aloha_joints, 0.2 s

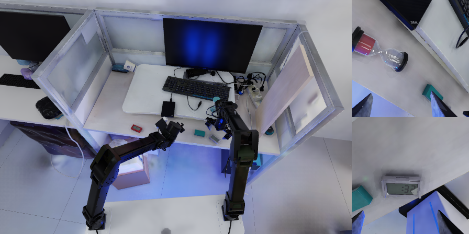R joints -2 117 95 -66 -1 44, 397 -311 72, -1 0 -100, -71 -71 1, 81. L joints -49 121 89 -14 -23 -74, 412 -67 102, 69 -22 -69, 34 -74 58, 65. Camera -103 -49 989, 57 -3 -82, -6 -100 0
[-0.855, 2.106, 1.555, -0.238, -0.407, -1.288, 0.74, -0.037, 2.037, 1.653, -1.143, -0.012, 0.768, 0.93]

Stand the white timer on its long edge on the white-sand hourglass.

[-0.804, 2.103, 1.624, -0.393, -0.355, -1.465, 0.73, -0.036, 2.037, 1.653, -1.143, -0.010, 0.768, 0.93]
